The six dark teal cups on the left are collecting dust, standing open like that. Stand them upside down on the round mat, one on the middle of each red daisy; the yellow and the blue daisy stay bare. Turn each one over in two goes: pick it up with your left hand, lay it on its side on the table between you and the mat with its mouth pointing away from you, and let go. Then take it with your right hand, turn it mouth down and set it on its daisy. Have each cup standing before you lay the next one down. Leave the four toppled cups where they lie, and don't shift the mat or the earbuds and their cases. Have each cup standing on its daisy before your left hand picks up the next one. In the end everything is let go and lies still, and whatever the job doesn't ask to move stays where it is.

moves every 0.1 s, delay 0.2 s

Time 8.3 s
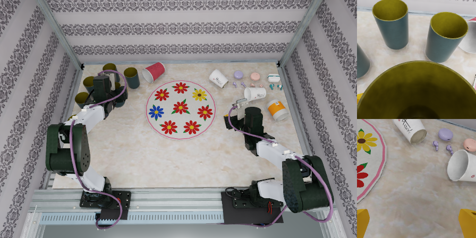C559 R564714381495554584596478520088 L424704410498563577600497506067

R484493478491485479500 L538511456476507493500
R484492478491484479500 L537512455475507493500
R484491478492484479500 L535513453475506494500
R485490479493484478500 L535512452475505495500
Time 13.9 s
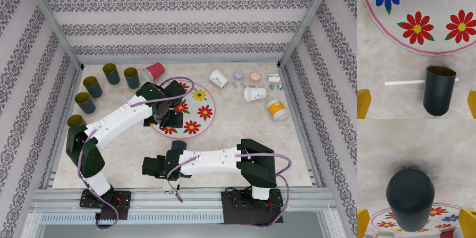C559 R496717328501591542401494514088 L482694360502598520600500494092

R503499500 L480483503505500505500
R501499500 L480483503504500505500
L482486502503500505500
L484488500503500505500
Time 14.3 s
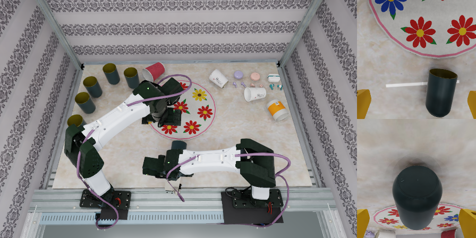C559 R498717329504590543401498513088 L480692361502598522600500494092

L485491499502500506500
L486491498502500506500
L486491498502500506500
L486492498502500505500
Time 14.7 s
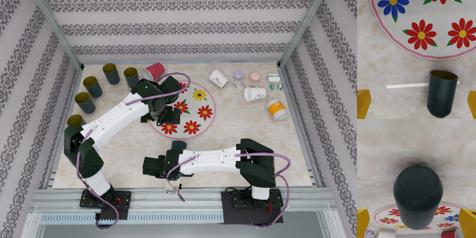C559 R498717329504590544401498513088 L479691362502597523600500494092

L488493498502500504500
L491494498502500503500
L494496499
L498499500
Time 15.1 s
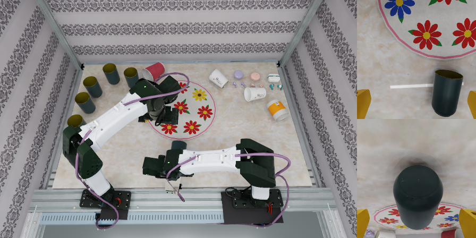C559 R498717329504590544401498513088 L477689362498597524600503494092

hold
hold
L502501501
L502501501
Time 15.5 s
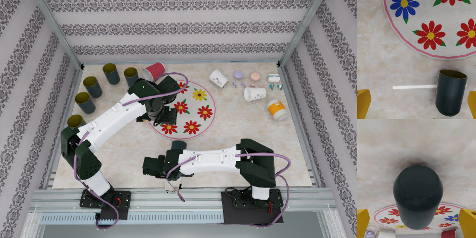C559 R498717329504590544401498513088 L476688362496597525600505494092

L502501501
L502501501
L502501501
L502501501
hold
R499508506
R499516513499501500500
R499527521
R501539526499502499500
R502534517
R501531512
R499527509
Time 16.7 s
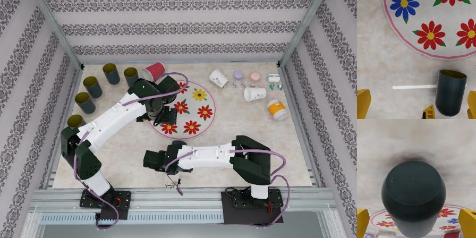C559 R498723336505590544401498516088 L476688362496597525600505494092

R500525508
R503524507
R502518503
R502513500
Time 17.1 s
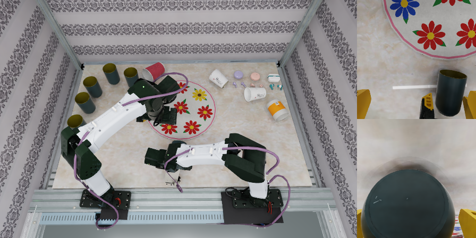C559 R497729339505590544401498515088 L476688362496597525600505494092

R503511499499499499494
R505510498498500498494
R506510498498500498488
R506510498498500498488
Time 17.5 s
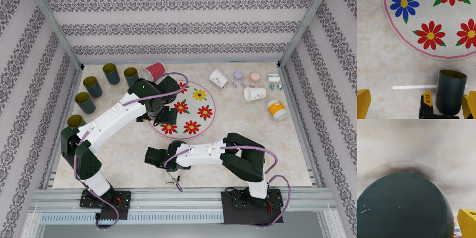C559 R497730340503590544401496515084 L476688362496597525600505494092

R505500498498500498488
R503488498499500499488
R502472499499500499488
R501457499499500500488
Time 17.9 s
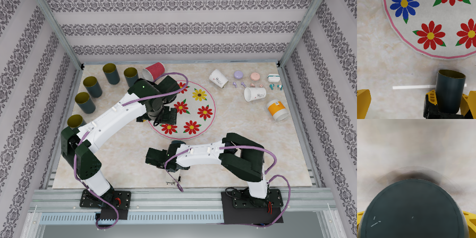C559 R498731340505590544401498515068 L476688362496597525600505494092

R500453500500500501494
R500454500500500502494
R503464499500500501494
R504473499500500501504
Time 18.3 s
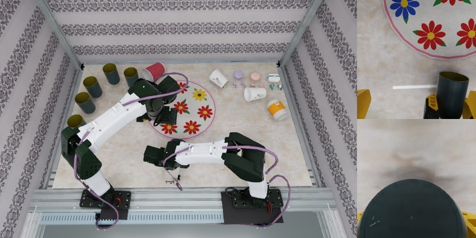C559 R497725340506590543401500515067 L476688362496597525600505494092

R503479499
R502479499
R501479500
R500479500
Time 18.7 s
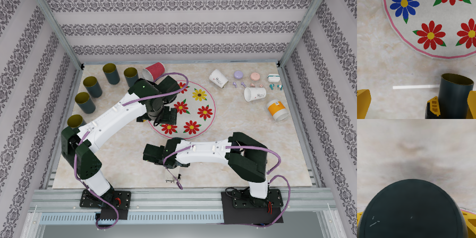C559 R498723340507590542401501515067 L476688362496597525600505494092

R499481500501500503500
R498487501
R500496500
hold
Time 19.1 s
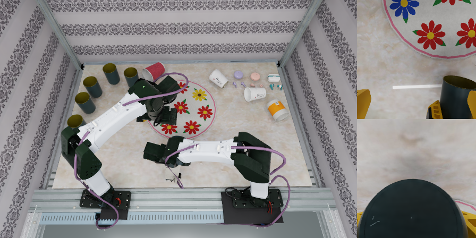C559 R498718340505590543401499515067 L476688362496597525600505494092

R500502500
R500502500
R500502500
R500502500
